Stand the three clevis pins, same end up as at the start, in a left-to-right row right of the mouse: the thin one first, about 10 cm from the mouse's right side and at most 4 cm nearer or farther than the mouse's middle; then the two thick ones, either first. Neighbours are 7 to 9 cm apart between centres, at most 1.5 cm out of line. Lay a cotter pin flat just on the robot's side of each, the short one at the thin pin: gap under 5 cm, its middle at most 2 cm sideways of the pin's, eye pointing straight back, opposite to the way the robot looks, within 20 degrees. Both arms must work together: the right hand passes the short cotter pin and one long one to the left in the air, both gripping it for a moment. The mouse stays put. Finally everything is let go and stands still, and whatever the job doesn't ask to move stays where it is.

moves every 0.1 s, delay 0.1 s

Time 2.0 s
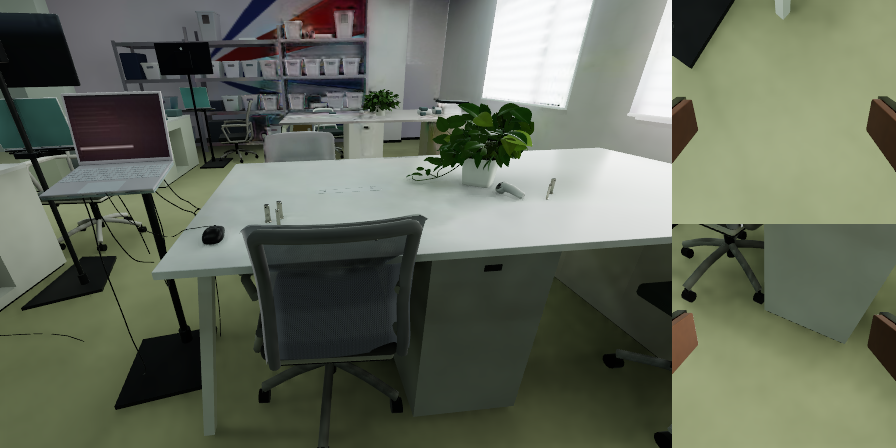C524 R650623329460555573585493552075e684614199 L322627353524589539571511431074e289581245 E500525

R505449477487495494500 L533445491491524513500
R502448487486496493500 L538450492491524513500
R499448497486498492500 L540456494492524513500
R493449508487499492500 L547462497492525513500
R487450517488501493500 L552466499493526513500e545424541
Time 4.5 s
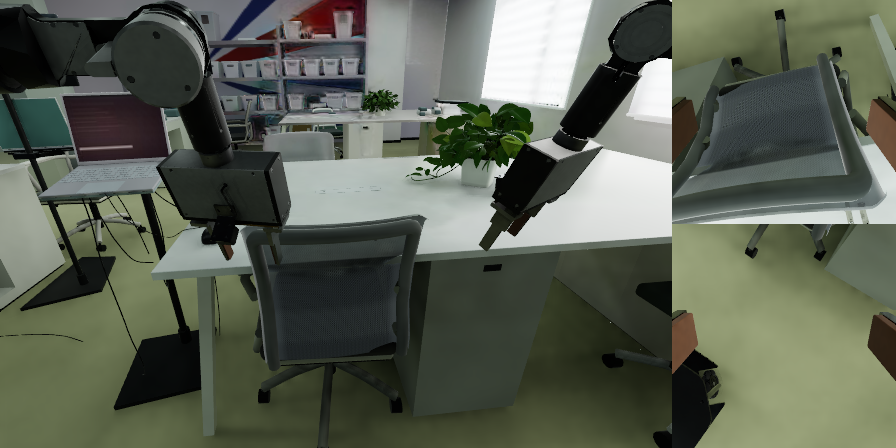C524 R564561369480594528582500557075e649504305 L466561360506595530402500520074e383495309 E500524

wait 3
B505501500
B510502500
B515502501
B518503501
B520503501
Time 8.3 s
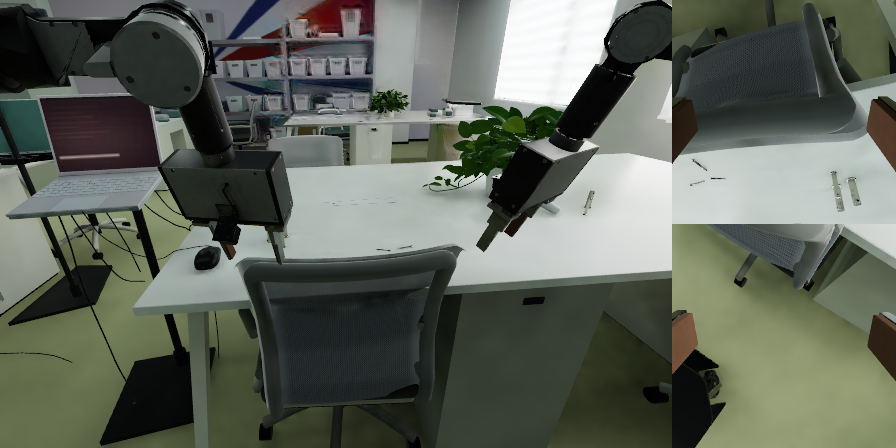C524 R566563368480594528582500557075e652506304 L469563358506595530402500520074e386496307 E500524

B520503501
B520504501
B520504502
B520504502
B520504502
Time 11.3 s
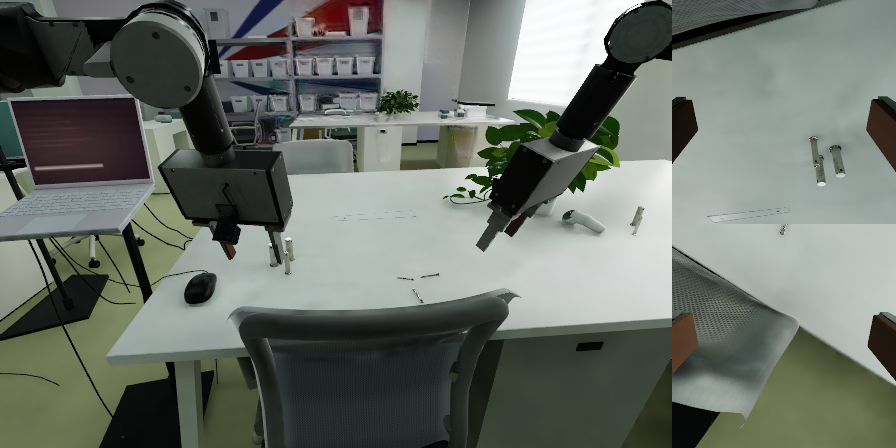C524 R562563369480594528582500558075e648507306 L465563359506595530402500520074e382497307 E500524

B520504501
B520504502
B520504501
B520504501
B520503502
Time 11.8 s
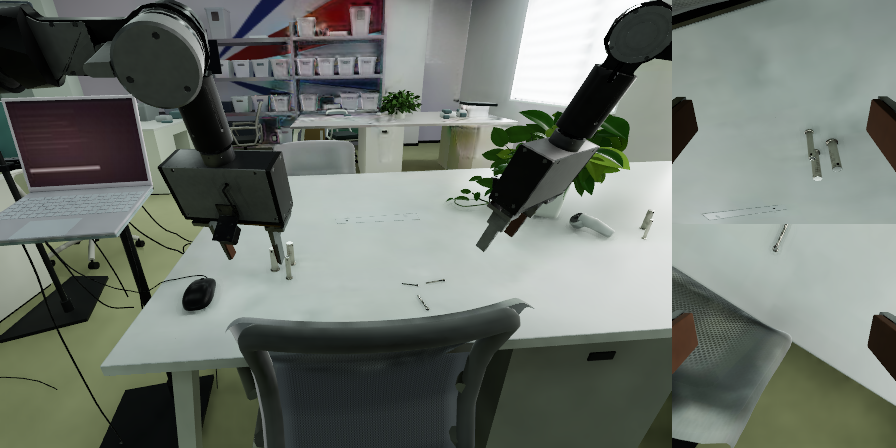C524 R565564369480594528581500558075e652507306 L468564358506595530402500519074e386497306 E500524

B520503502
B520503502
B520504501
B520504501
B520504501
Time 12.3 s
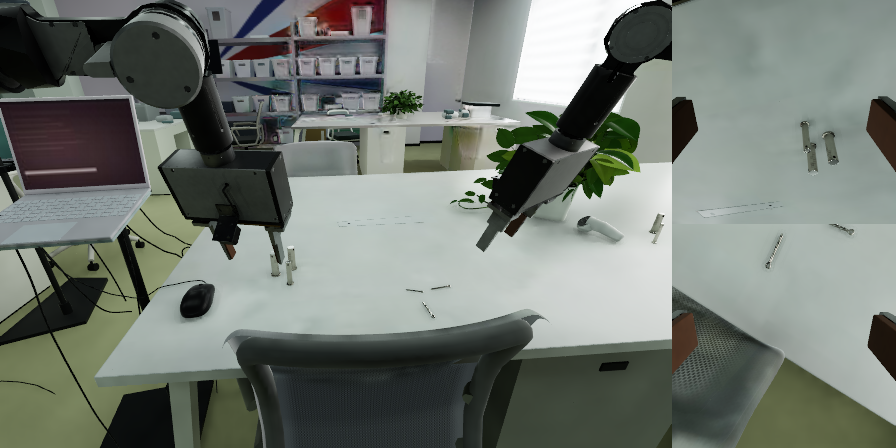C524 R564563370480594528581500558075e650506308 L467563359506595530402500519074e385496306 E500524

B520504501
B520503501
B520503502
B520503502
B520504502
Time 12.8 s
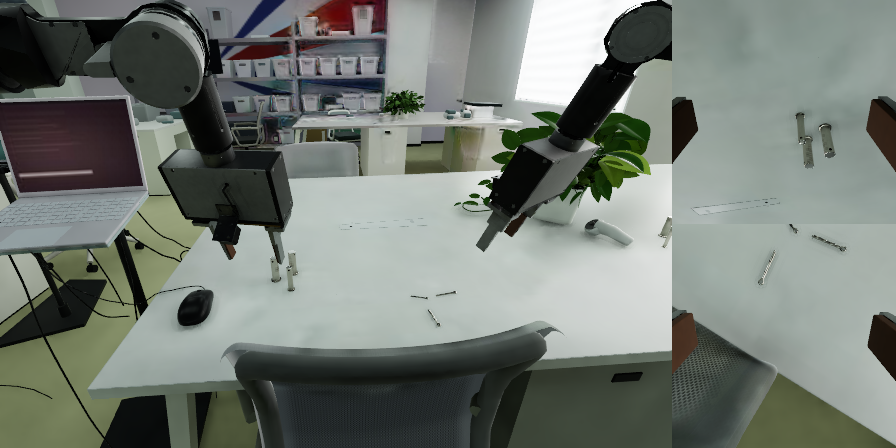C525 R564564367480594528581500558075e650507305 L467564357506595530402500519074e384498305 E500524

B520504501
B520504501
B520504501
B520504502
B520503502
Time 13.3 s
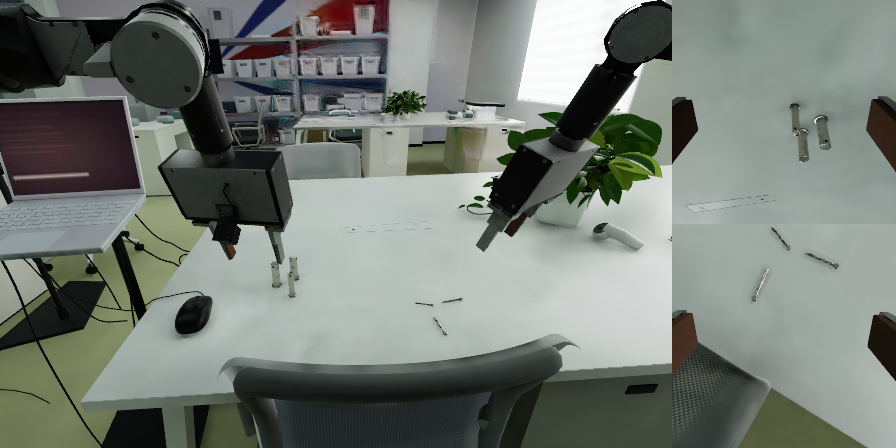C524 R564564372480594528582500558075e650507309 L467564361506595530402500519074e384497309 E500524

B520503502
B520503501
B520504501
B520504502
B520504502
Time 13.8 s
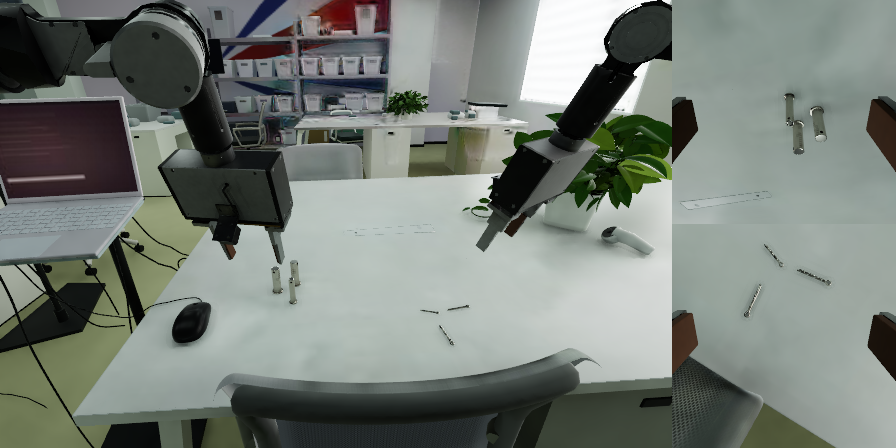C524 R564563369480594528581500558075e651506307 L467563358506595530402500519074e385496306 E500524

B520504501
B520503501
B515503501
B510502501
B506501501
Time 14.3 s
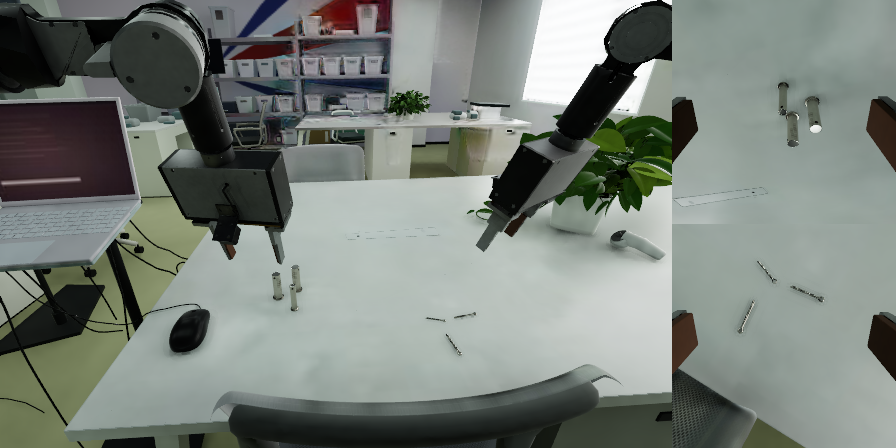C525 R564563367480594528582500557075e649506303 L466563358507595530402500521074e383496308 E500524

hold
hold
hold
hold
R499509503499492497488 L502509508501501500488
R498517505498485495488 L504517516501502500488
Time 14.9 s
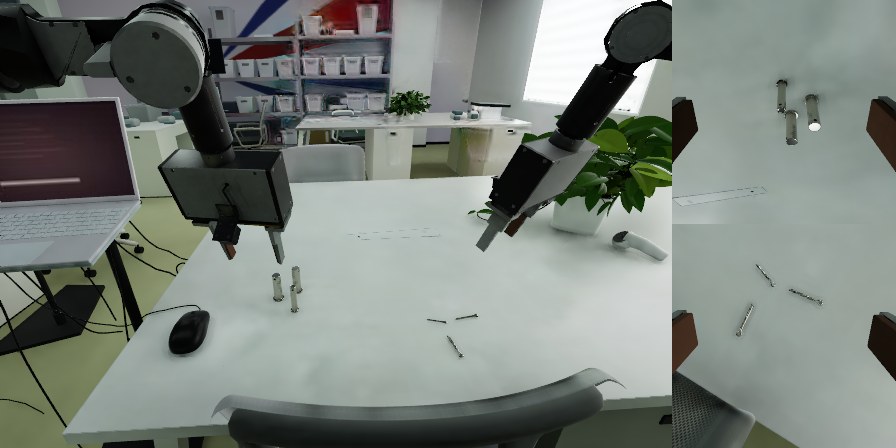C525 R565565368480594527581500559071e650508306 L468565360507595531402500521071e385498309 E500524

R496530509497475493484 L507530528502502500482
R495540512496467490487 L510541538503502499485
R495543513495466489484 L509544538502502500483
R494543513495465490487 L508543538502502500487
R494545513495463490483 L507534529502502500495
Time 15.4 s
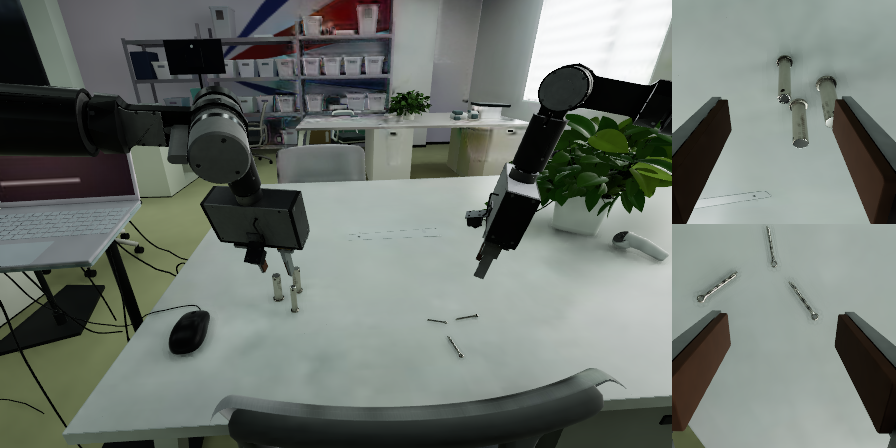C525 R563583374486598511536494593044e641519318 L473583377509593535403500525043e389508317 E500524

R494548514495461488486 L505525520
R494545511497470491494 L502512509
R495542508497478494500 L500503502
R499530503498488496500
R499521500
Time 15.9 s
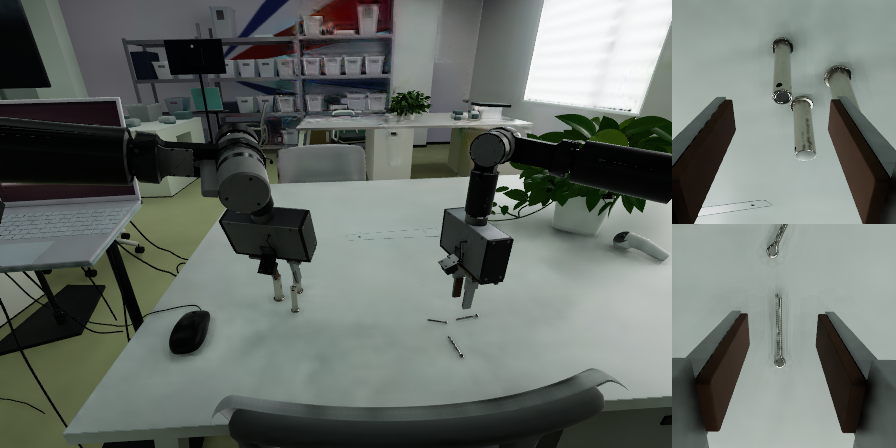C525 R561606380500600500480500598029e628532329 L474591385509593536403500526041e392514322 E500524

R500510500
R501502500
R500500500
hold
hold
R501503499500501500490 L502508503501501500500
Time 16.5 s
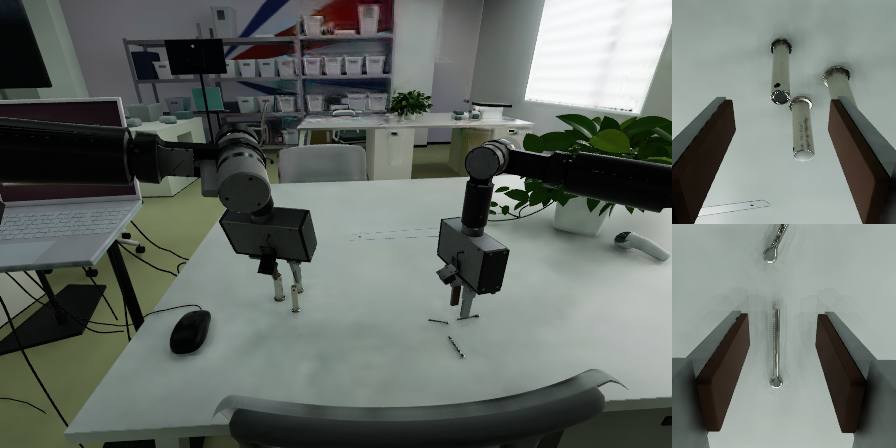C525 R561610380500600500479500598029e627534330 L475591385509593536403500526041e392514322 E500524

R502506499500502501490 L503516506
R502509499500501501491 L503524509
R502511498500501500494 L504529511
R501509499 L503524508
R500506500 L501518506
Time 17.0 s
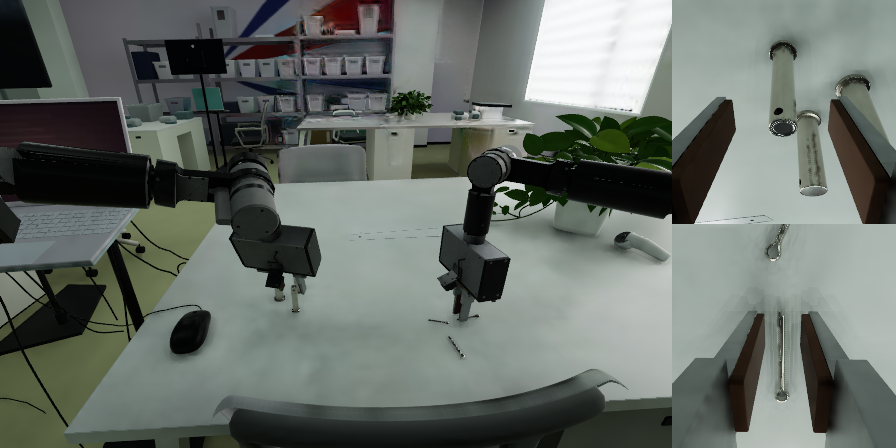C525 R562614380500600500481500598015e629535330 L476602389510593537404499527041e394519325 E500524

R500504500 L501511504500500499467
R500503499 L501505502500500499467
R500502499500500500485 L500502501500500500488
R500501500500500500485 L499501500500500500495
L499500500500500500495
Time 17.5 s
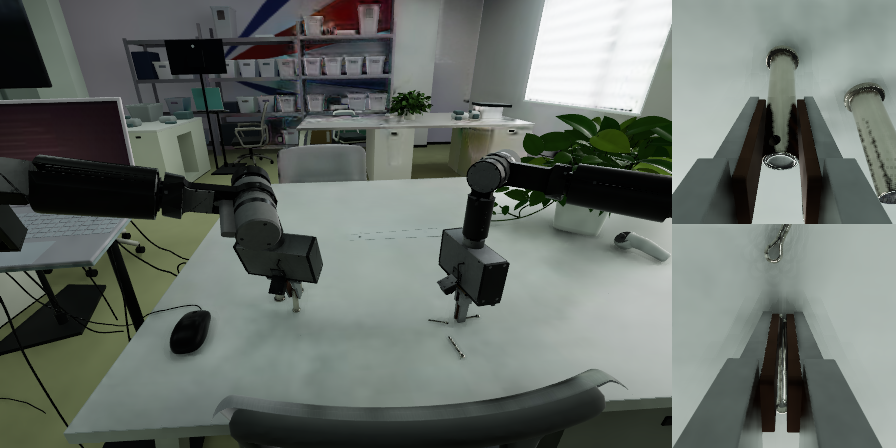C525 R562615380500600500481500598003e629536330 L477606391511592537404500527013e395522327 E500524

L500500500500499500495
hold
hold
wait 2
R500495500 L498494498
R500490500 L497487497
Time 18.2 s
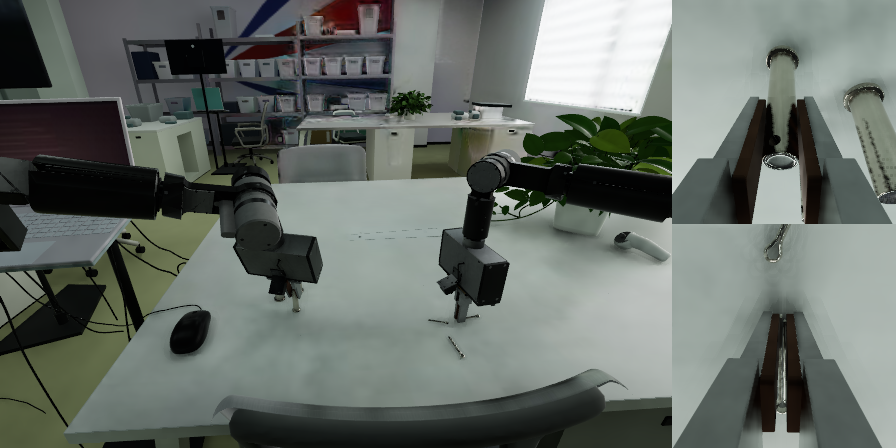C525 R562615380500600500481500598003e629536330 L476605390510592537404500526013e394521326 E500524

R498483500500503500498 L485485486
R496478499500506500498 L472487475499500500490
R489481495500519500498 L467495472
R483484492500531500498 L467502470
R481486492500533500498 L480508482
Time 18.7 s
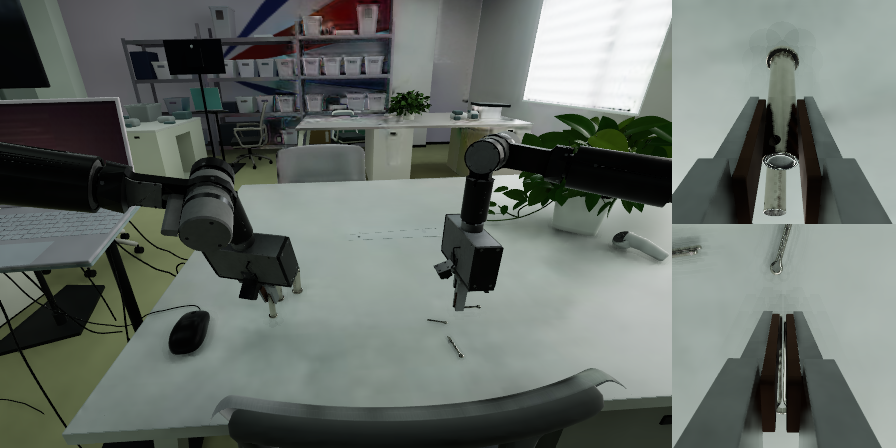C525 R559606378500600500504500600003e626531329 L465601379510593536404500526013e382515323 E500524

R481488492500533500498 L492512494
R479487491500534500498 L497510498
R479487491500536500498 L500506500
R479487491500537500498 L500503500500500500527
R479487490500537500498 L500501500500500500527
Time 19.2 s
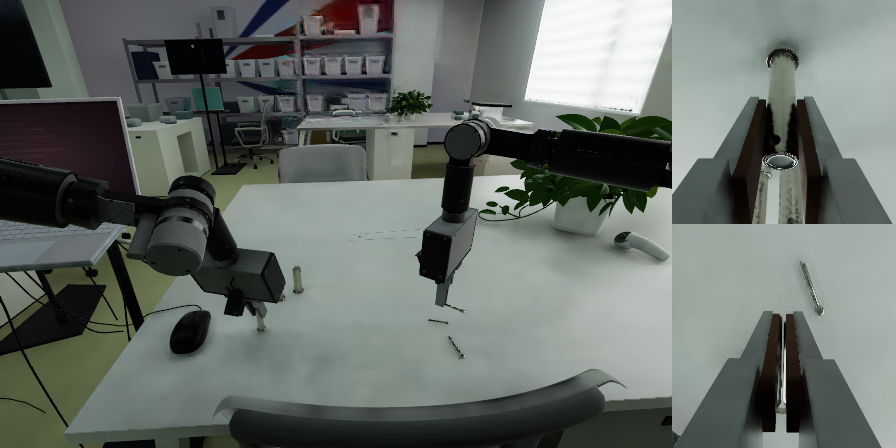C525 R547599373500600500567501574003e618525328 L461605376510593536404500526019e377515322 E500524

R484490493501527500498 L500500500500500500512
R488492495501518500498
R495496497500509500498
hold
hold
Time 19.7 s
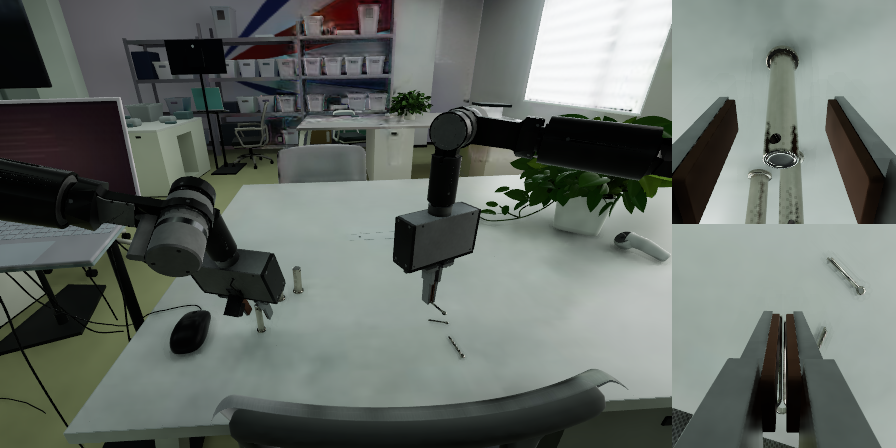C525 R541595370500600500590500544003e612521326 L461606376510593536404500527038e377515322 E500524

hold
R494500500500505500498 L499491496
R488500500500510500498 L498482493
R480500500500517500498 L508474489
R474500500500524499498 L518469484500502500500
R473501499500525499498 L537477483501505500495
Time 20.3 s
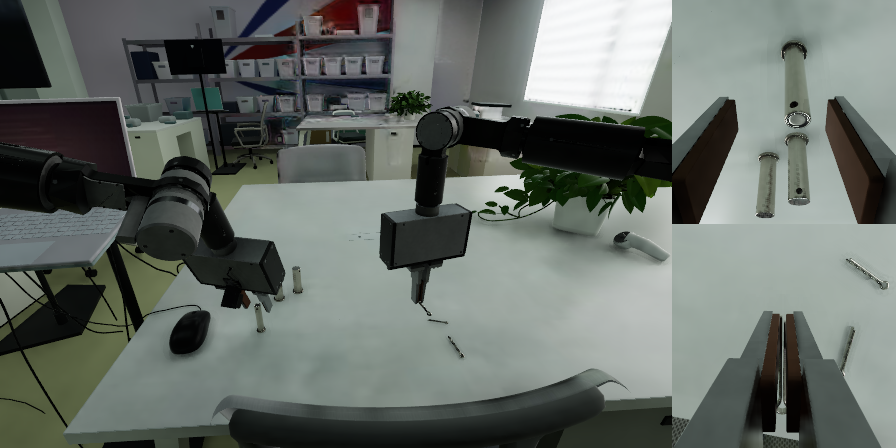C525 R535595370500600500597500523003e606521326 L463597372510593536404500527038e379511319 E500524

R472501499500524500498 L553487484502505499495
R471500500500524500498 L557490483502506499495
R472500500500524500498 L556490484502506500500
R473501499500523500498 L556491484502506500495
R474501499500522500498 L558491483502506500500
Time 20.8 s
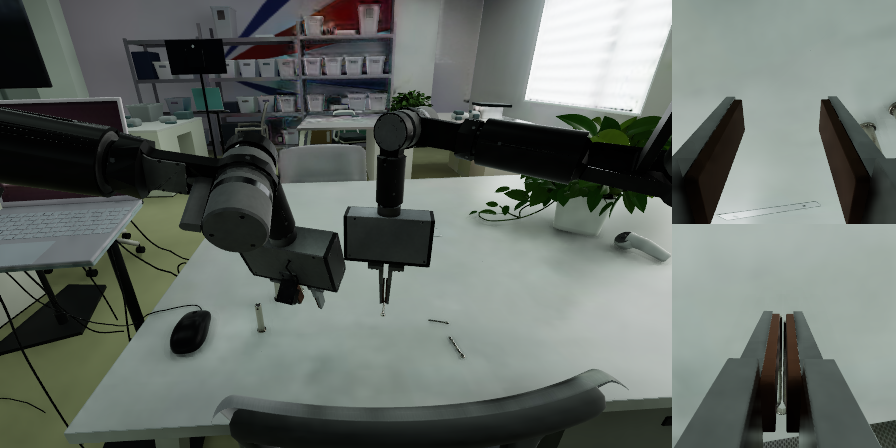C525 R519595370500600500597500475003e590523325 L491589363515592537407500537032e398507317 E500524

R484501499500514500498 L544493486501504500500
R493501500500506500498 L529496490501503499500e522506499
R497500500 L515498496e510505501
Re500505502 L504500499
Re501505503
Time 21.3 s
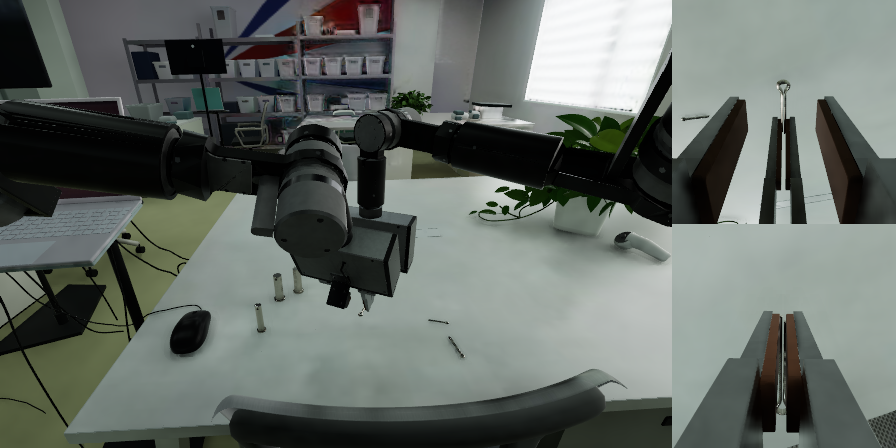C525 R514595370500600500590500457003e583524324 L508587358518591538409500542030e412509315 E500524

hold
hold
hold
hold
hold
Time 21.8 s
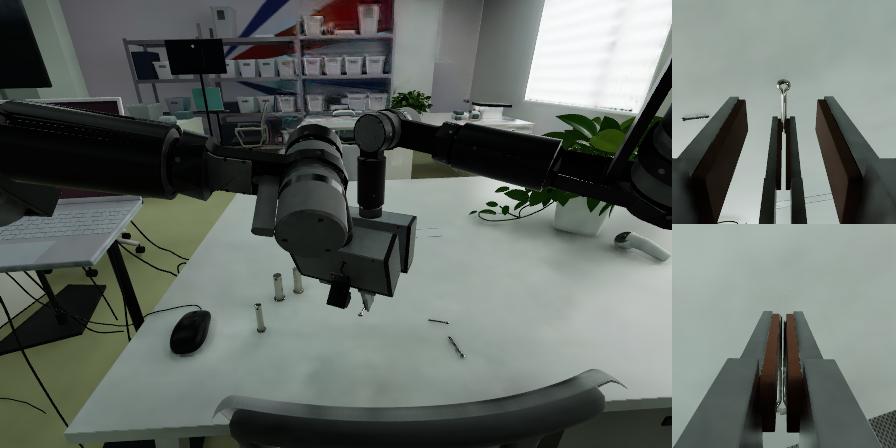C525 R513595370500600500590500457003e583525324 L508587358518591538409500542030e413509315 E500524

L501504501500500500492
L501509503500500500492
L502515506500500501492
L503519507500500501494
L502516506
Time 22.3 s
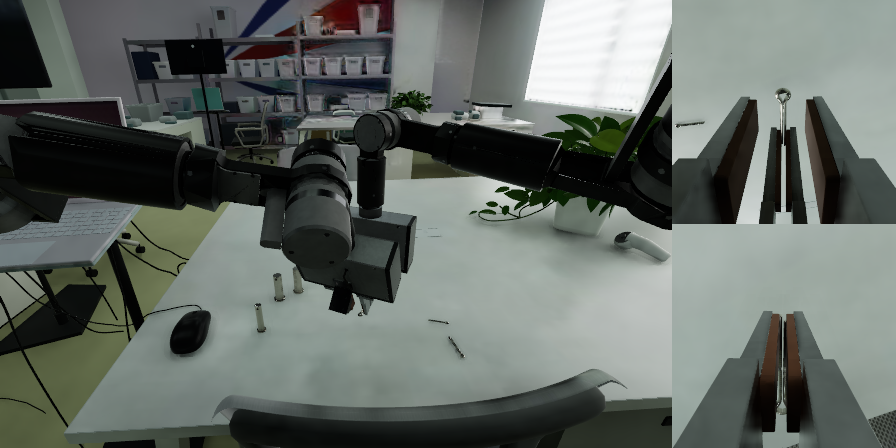C525 R513595370500600500590500457003e583525324 L508591360517591538409499542020e414511316 E500524

L501512504
L501507502500500500482
L501504501500500500482e498507505
L500502501500500500494e498506505
L500501500499500499494
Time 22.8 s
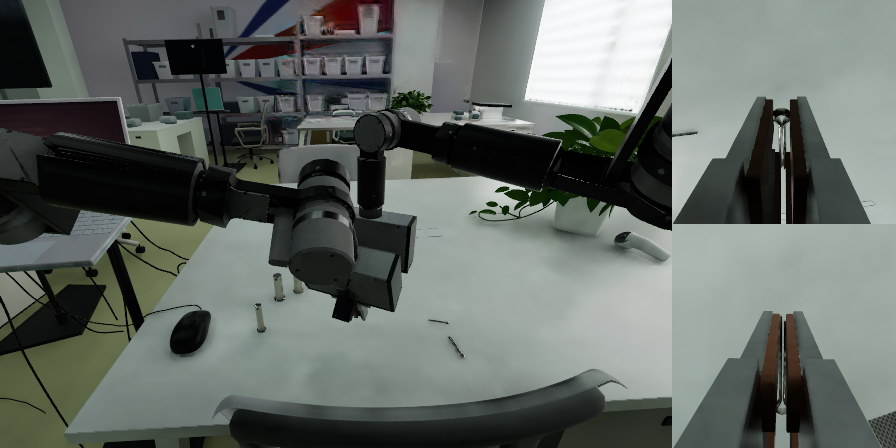C525 R514596370501600500590500457003e583525324 L509596362517591539410499543007e415514318 E500524

L500500500500500500494
hold
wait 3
R500500500500499500518
R500500500500499500518
R500500500500500500508
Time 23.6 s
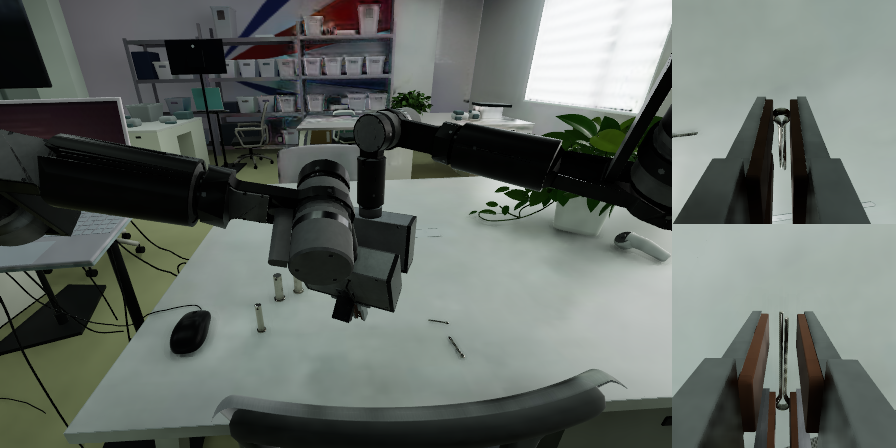C525 R513595370500600500591500458016e583525324 L509596362517591538410499543007e415514318 E500524

hold
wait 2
R503497504
R505494508500499500500
R515495511500487500500 L491503498498496500494
R525496512500477500500 L482506495497491500494
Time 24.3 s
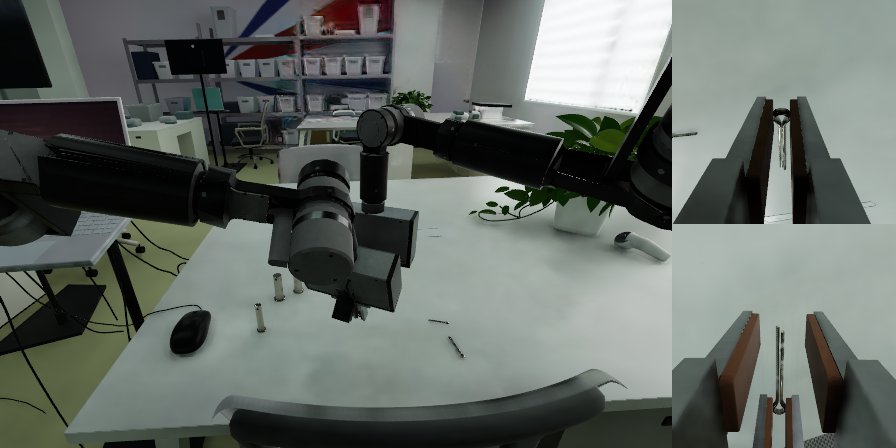C525 R516594372500600500593500462019e584525325 L508596361517591538409499541007e414514318 E500524

R532499510500472500505 L466509491496484501494
R533503507500467500505 L454512488494479502494
R537504507500465500505 L452516488494478501494
R537504508499464500500 L455518490495479501495e478500505
R532503507499470500500e530507506 L468522496497488501494e484507508
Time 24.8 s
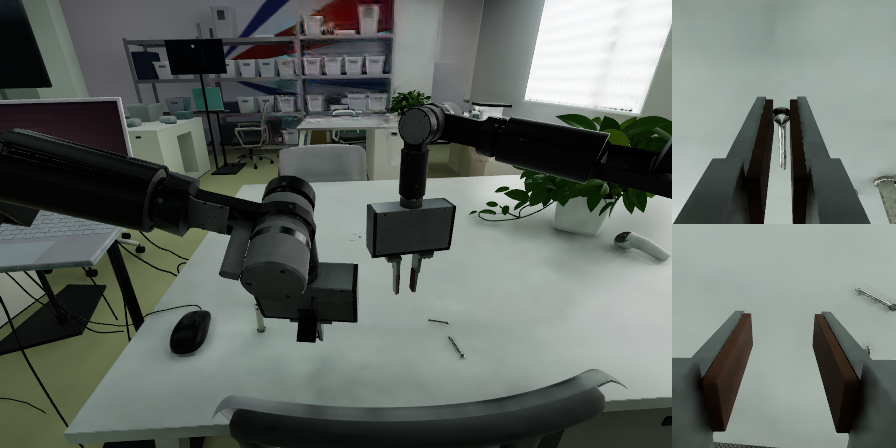C525 R533595377500600500597499523027e599525327 L488603356503594533400500508007e407511318 E500524

R525503505500476501500e525506504 L483525501499496500495
R513502503500487501500 L491520501
R505501501500497500500 L496514501
L498509500
L499505500
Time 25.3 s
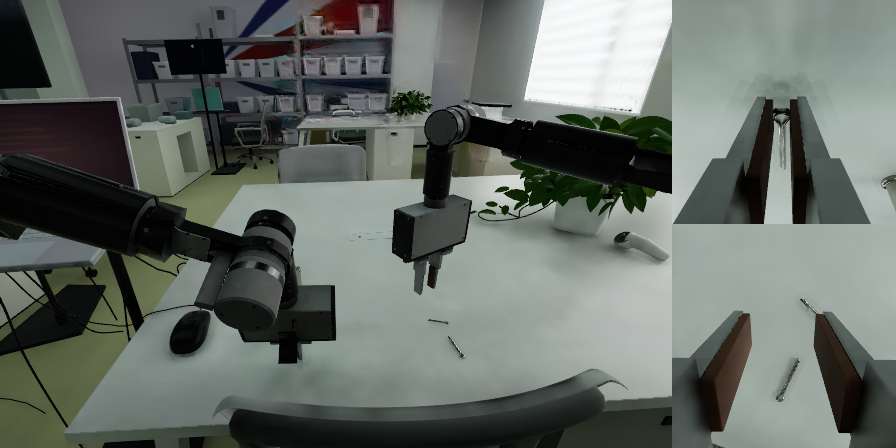C525 R542595379500600500587500550027e608526329 L480613356500595531400500500007e402514321 E500524

L500502500500500500516
L500500500500500500516
L500500500500500500507
hold
hold
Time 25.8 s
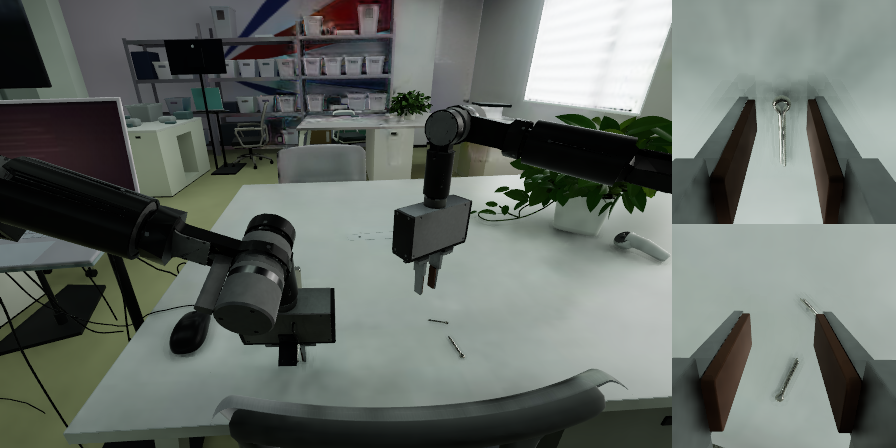C525 R542596379500600500587500550027e608527329 L480614356500595531400500500022e402514321 E500524

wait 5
R502502500500492500500 L500490500
R503505501500484500500 L500481500
R505509501500474500500 L500465502
R507512501500465500500 L499452504500501500500
R507513501500465500500 L493463521501505500510
R507514501500466500500 L486478537502507499510
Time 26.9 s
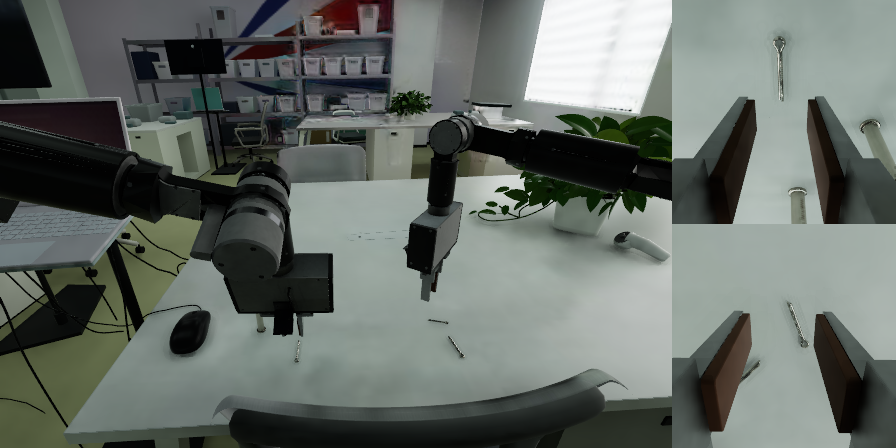C525 R545600380500600500554500584027e611529330 L479598358500595531400499502025e399510319 E500524

R505520500500477500500 L481489547502508499509
R502525500500488500500 L478494552502510500507
R501518500500494500500 L478496553502510500509
R501510499 L478496554503509499507
R500504499 L483498540502507499500
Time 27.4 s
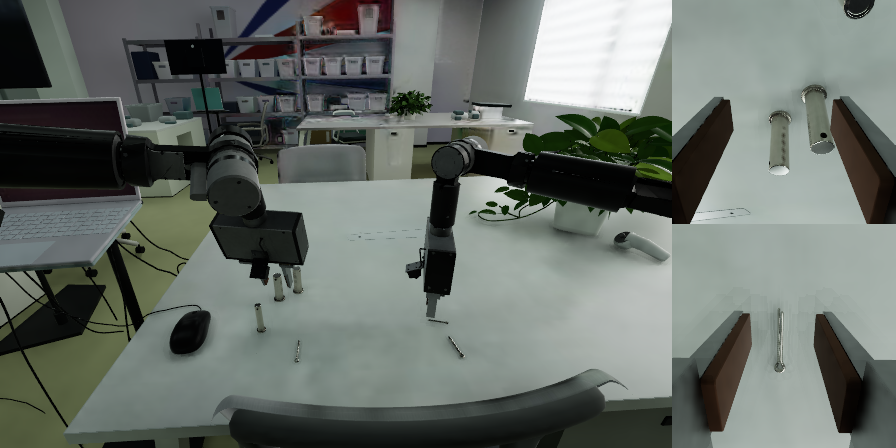C525 R546610380500600501525500597027e615534332 L469592385507593535402499521043e389516324 E500524

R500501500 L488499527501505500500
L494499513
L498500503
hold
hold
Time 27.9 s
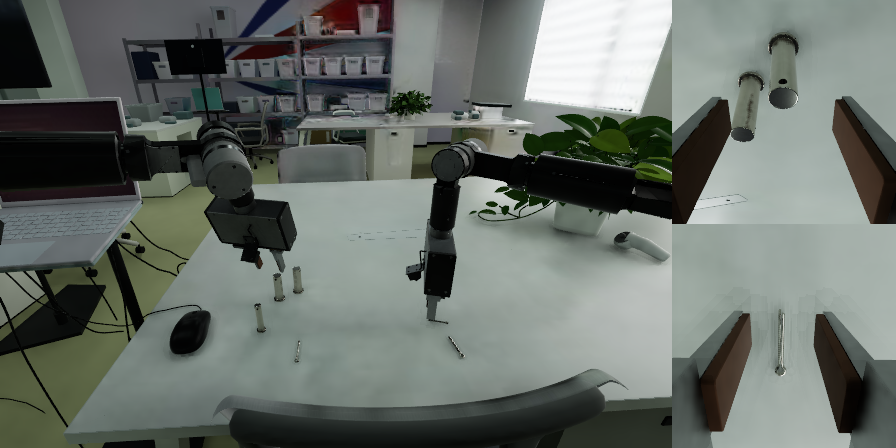C525 R546610380500600500525500597027e615535332 L465591395509593536404499527044e386521326 E500524

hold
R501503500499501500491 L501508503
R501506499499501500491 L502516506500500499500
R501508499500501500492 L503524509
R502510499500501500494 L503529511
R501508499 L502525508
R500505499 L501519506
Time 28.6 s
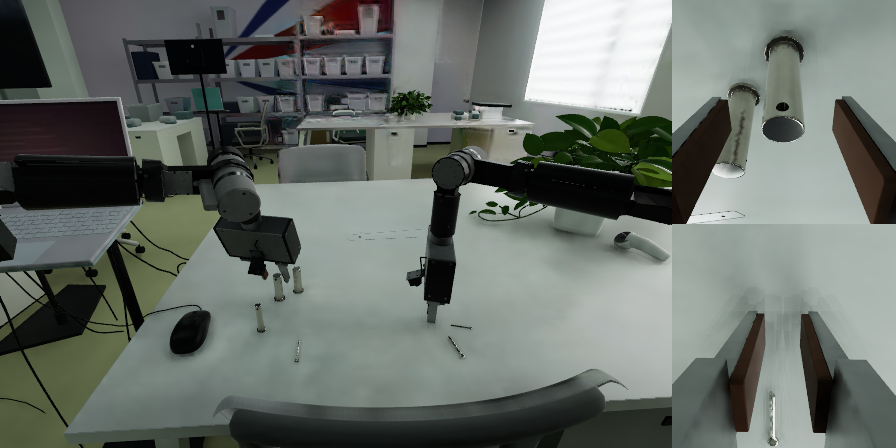C525 R547614379500600500527500596015e616536333 L466602399510593536404500527044e387526329 E500524

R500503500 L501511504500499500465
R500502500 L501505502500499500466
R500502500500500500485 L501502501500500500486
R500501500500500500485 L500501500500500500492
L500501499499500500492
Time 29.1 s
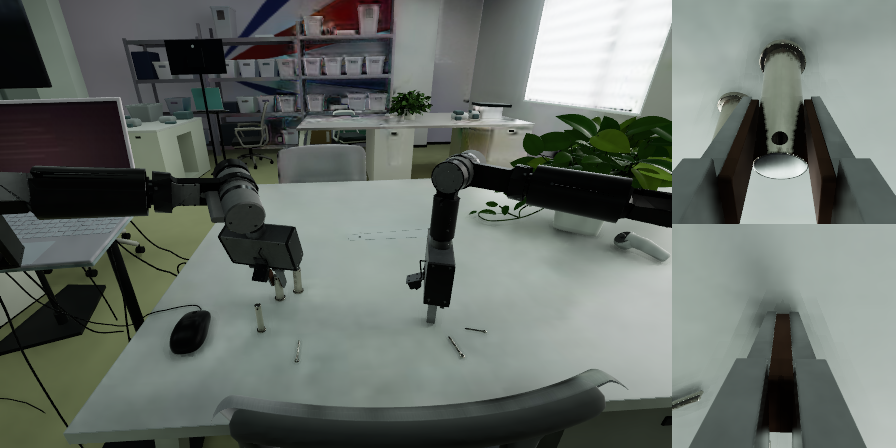C525 R547615379500600500527500596000e616537333 L466606401510593537403500526019e388529330 E500524

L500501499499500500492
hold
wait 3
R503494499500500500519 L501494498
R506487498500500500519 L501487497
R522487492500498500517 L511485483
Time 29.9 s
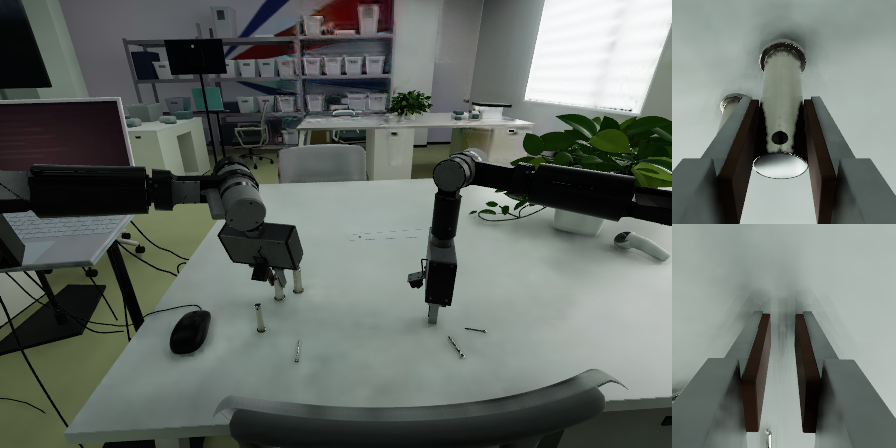C525 R548614379500600500527500596014e618536332 L466604401510593535403500526019e388528330 E500524

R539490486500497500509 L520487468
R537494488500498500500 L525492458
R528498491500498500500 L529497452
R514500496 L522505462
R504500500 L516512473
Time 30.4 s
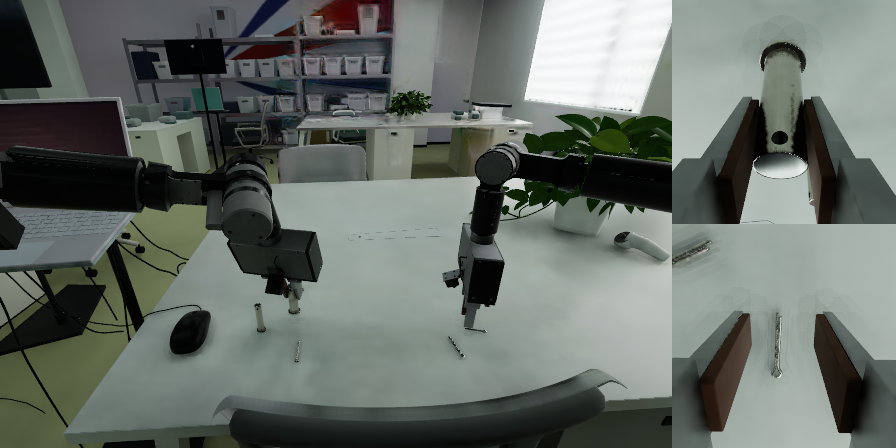C525 R563610373500600500523500597027e632533328 L478601381510593535403501526019e392520326 E500524

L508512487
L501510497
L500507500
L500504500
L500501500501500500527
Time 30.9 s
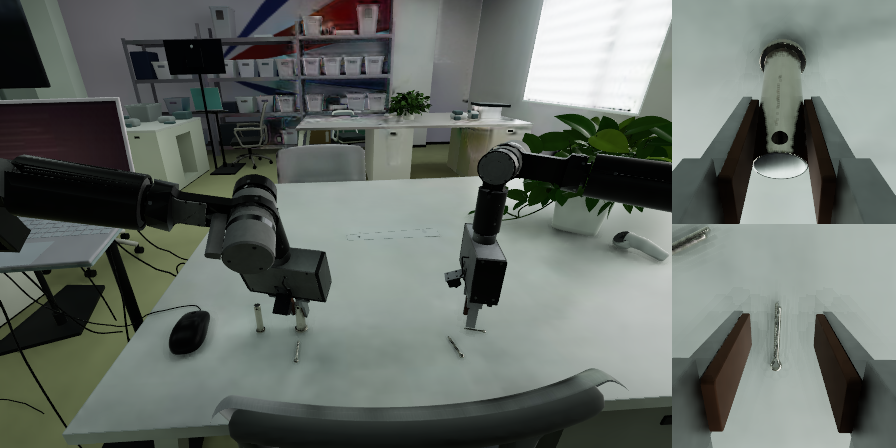C525 R563610373500600500523500597027e633533328 L481606376510593536403500526019e395520326 E500524

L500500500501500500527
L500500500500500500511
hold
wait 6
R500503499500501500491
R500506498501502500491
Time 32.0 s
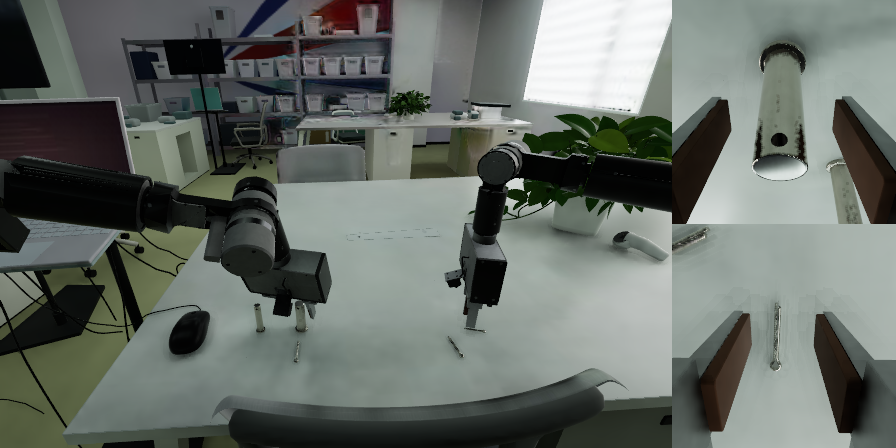C525 R563610373500600500523500597025e633533328 L481606376510593536403500526044e395520326 E500524

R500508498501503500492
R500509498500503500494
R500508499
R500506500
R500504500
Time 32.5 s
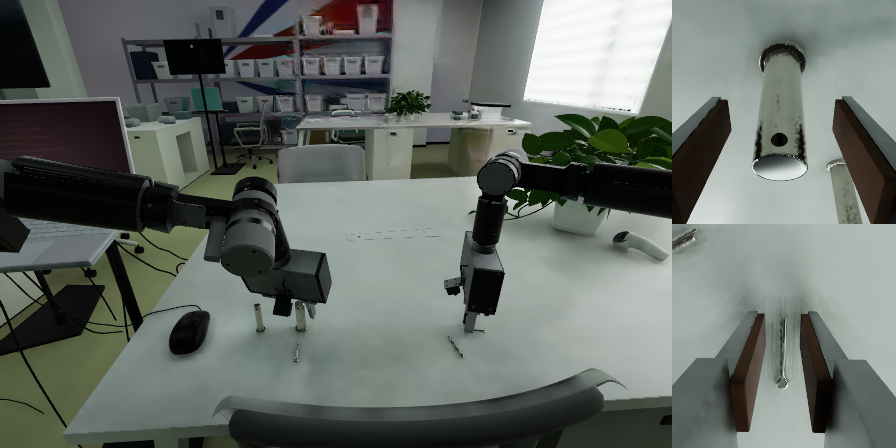C525 R563614373500600500526500596015e634534328 L481606376510593536404500526044e395520326 E500524

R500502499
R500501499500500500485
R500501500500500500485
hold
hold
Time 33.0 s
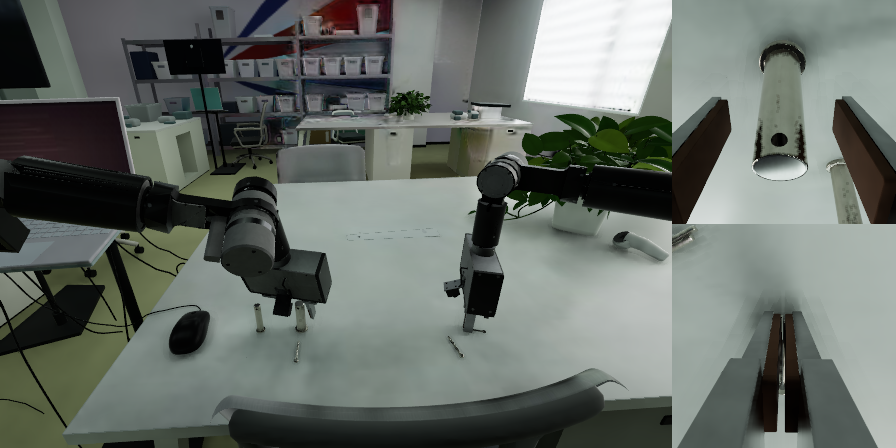C525 R563615372500600500526500596002e634534329 L481606376510593536404500526044e395520325 E500524

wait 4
R500496500 L499492497
R500492500 L498485494
R498485500500502500499 L504474488501501500495
R495479500500504500499 L510466482501502500495
R484482499500515500499 L526472479501505499491
R474487498500525500499 L540481478502507499493
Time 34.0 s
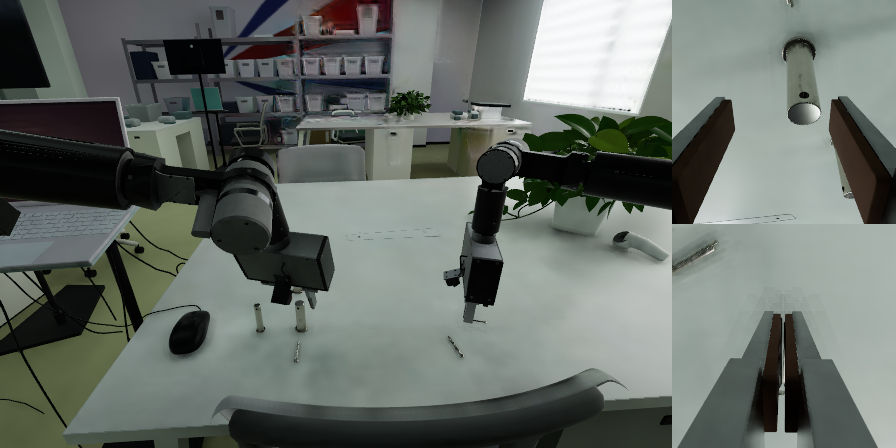C525 R561608372500600500534500594002e631531328 L484594370511592537404500529039e396514322 E500524

R469490497501530500499 L544486478503508500492
R466491496501533500499 L545486477503508500493
R463491496500534500499 L536489481502506499500
R461491496500536500499 L527492486501505499500
R463491496500535500499 L513496494
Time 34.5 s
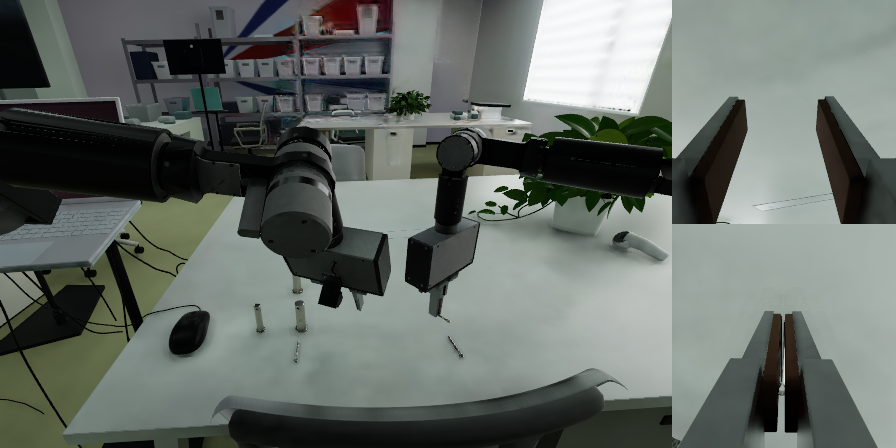C525 R543603371500600500583500556002e615527328 L506587359517591538409500541030e410511317 E500524

R464491497500533500499 L503500499
R465491497500533500499
R465492496500533500499
R464492496500534500499
R461491496500536500499
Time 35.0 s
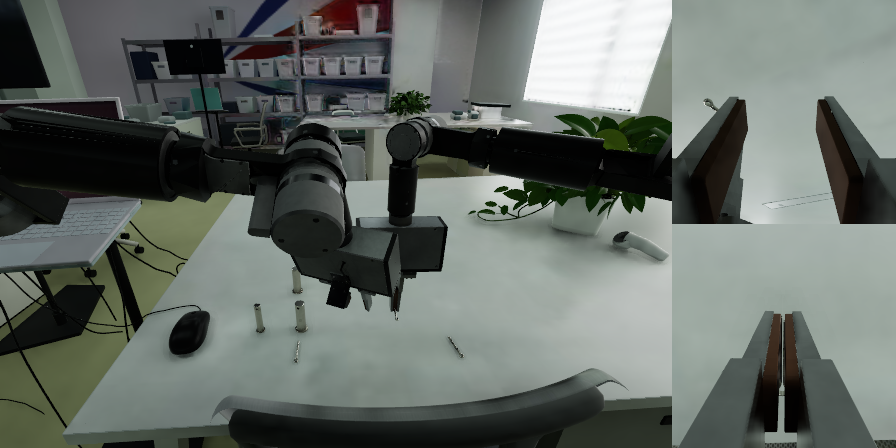C525 R523598369500600500600500492002e596524327 L508586358518591538409500543030e412511317 E500524

R471493497500526500499
R482496498500516500499
R491498499500508500499
R498499499
hold
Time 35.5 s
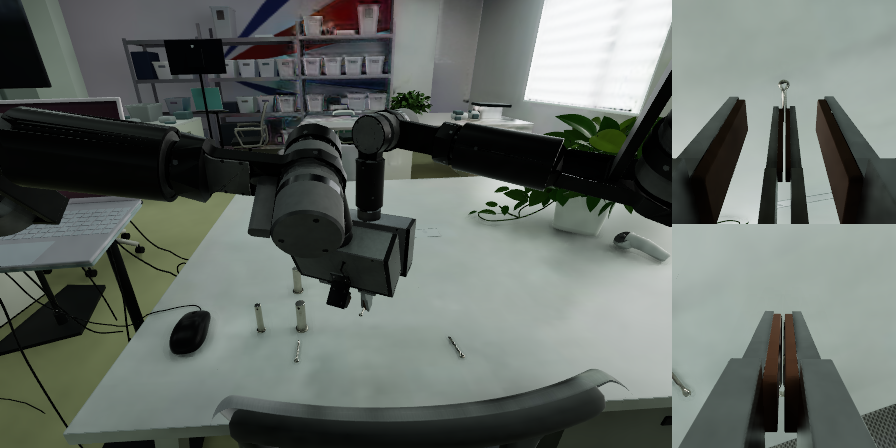C525 R513596368500600500591500458002e583525324 L508586358518591538409500542030e412511317 E500524

hold
hold
L500504501500500500492
L501509503500500500492
L502515506500500500492
L503519507500500500494
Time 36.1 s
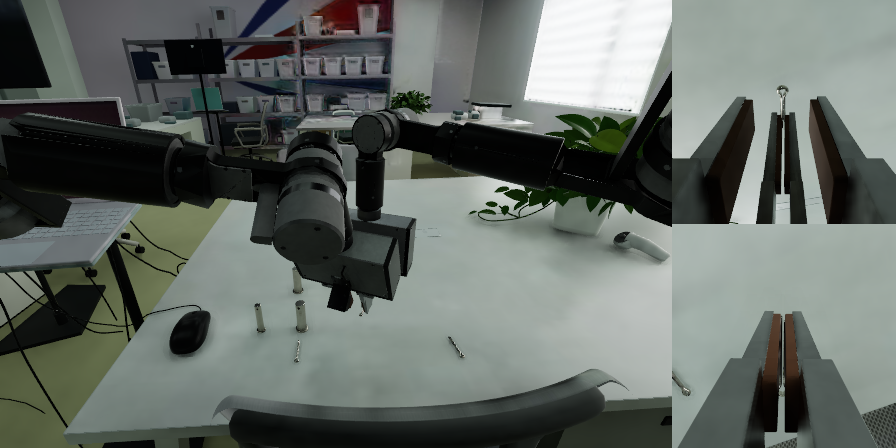C525 R513595368500600500591500458002e583524324 L508589359518590538409500542022e412512317 E500524

L502516506
L502511504
L501507502500500500481
L500504502500500500482
hold
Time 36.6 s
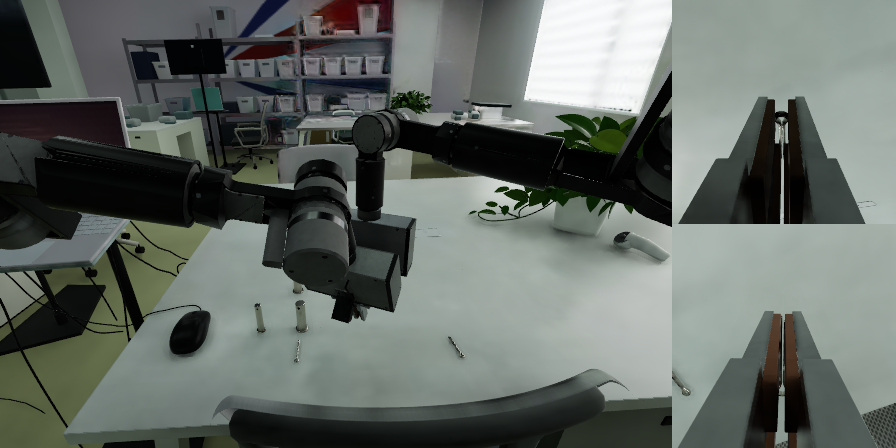C525 R513595368500600500591500458002e583524324 L509595361518590539410500543005e414515319 E500524

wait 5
R500500500500500500519
R500500500500500500519
R500500500500500500508
hold
hold
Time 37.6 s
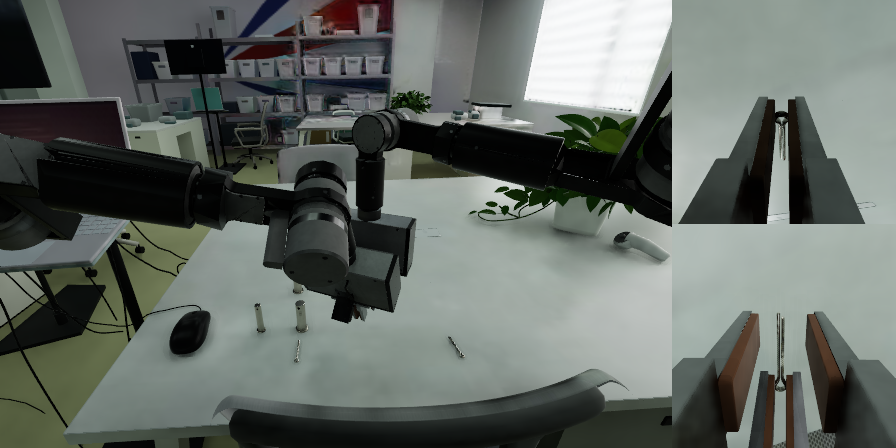C525 R513595368500600500591500458020e584524324 L509596362518590539409500542005e413516320 E500524

hold
R503497504
R506493508
R517494506500495500500 L488502499499496501496
R528497503500491500500 L476504498498493501496
R535500500500489500505 L460506497497489500496
R538503497500487500505 L446508496496485501496
